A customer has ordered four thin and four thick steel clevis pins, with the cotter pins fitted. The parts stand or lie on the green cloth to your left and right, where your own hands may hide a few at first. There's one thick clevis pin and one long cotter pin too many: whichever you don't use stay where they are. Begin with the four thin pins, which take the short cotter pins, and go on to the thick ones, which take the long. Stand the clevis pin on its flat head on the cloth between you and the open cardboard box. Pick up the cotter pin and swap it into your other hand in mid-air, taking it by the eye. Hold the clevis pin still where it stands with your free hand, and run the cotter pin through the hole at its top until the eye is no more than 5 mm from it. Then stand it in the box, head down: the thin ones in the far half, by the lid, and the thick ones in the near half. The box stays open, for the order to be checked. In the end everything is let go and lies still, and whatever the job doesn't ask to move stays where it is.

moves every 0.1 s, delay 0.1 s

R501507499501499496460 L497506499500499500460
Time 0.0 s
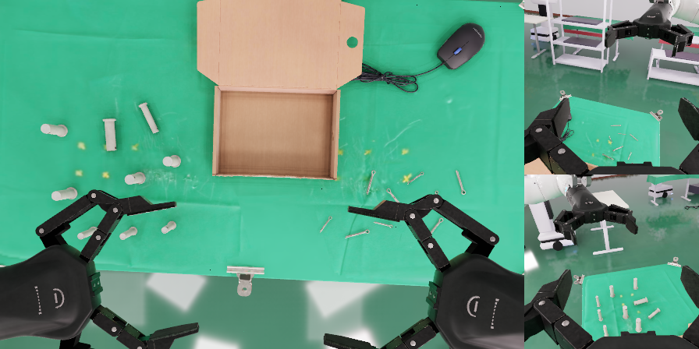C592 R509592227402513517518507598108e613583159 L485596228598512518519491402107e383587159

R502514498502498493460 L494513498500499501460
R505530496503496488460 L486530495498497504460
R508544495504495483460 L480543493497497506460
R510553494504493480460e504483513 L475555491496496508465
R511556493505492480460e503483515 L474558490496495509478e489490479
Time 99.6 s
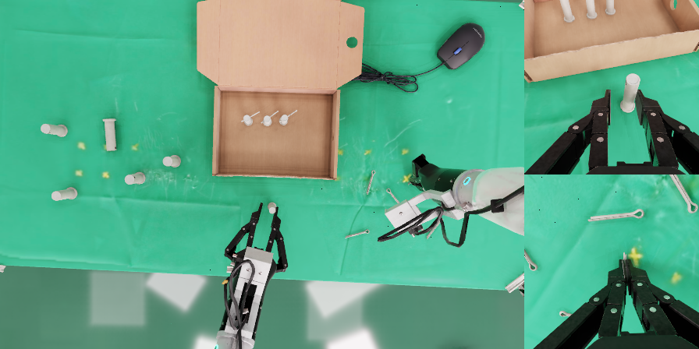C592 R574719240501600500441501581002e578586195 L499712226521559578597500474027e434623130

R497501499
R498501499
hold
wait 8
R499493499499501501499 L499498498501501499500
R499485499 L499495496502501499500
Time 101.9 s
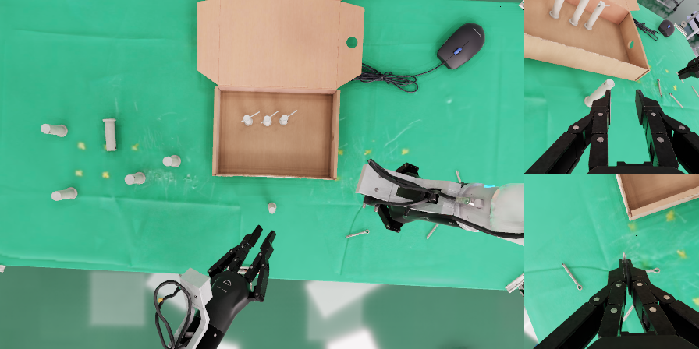C592 R543701234465594499536515592002e592585188 L498696217551541576578441480025e409614133

R470491494487539512499 L495490505496501489494
R469491492485538513499 L497494503497502493500
R468491493483539513499 L498496503499501497500
R464490493482537514499 L498498502
R461490491482535515499 L499500500
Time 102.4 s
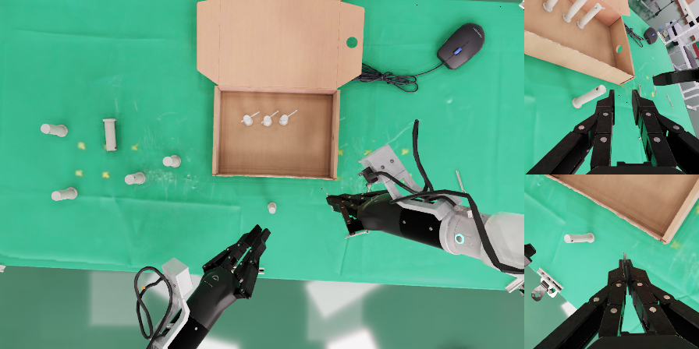C592 R525696231446584506580548537002e597590178 L497692219558537573568428483019e403611139

R458490491481533515499
R457493490484526514499
R456494493487521513499
R466500496491515509499
R478507499496509504499
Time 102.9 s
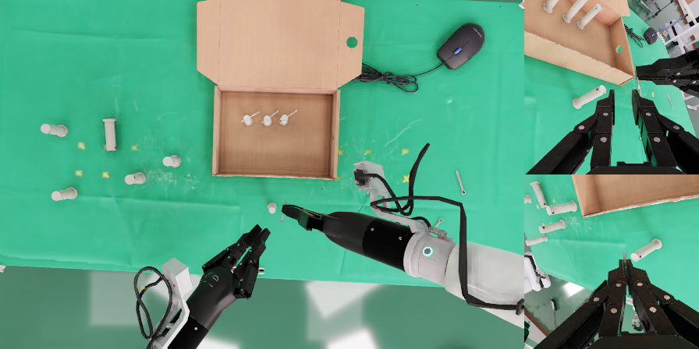C592 R504692227433573514570569479002e597597169 L497692219558537573568428483019e403611139

R491505501499504501499
R496501499
hold
hold
L504501504500500500493
L508502508500500500493
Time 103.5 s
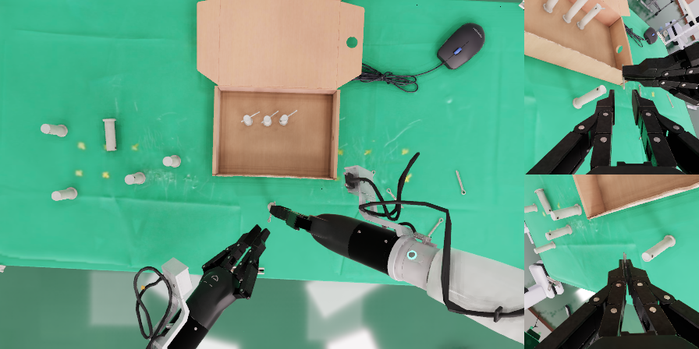C592 R500694227432572516567569473002e596599167 L497692219558537573568428483018e403611140

L510502510500500500495
L509502509
L505502506500500500495
L503501504
L501500502500500500490
